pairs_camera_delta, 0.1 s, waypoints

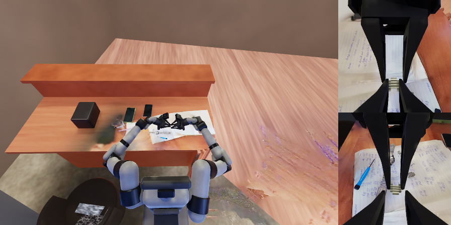R 24 108 1142, -90 31 31, -6 -79 61, 25. L 1 101 1132, 82 31 47, 6 78 -62, 12. Camera 1042, 2 -62 -79

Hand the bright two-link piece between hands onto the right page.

R: position x=+1 y=+0 z=+0 rotation rx=+0.3 ry=+0.0 rz=-0.2 grip=-10 | L: position x=+0 y=+0 z=+1 rotation rx=-0.2 ry=+0.0 rz=-0.1 grip=-5
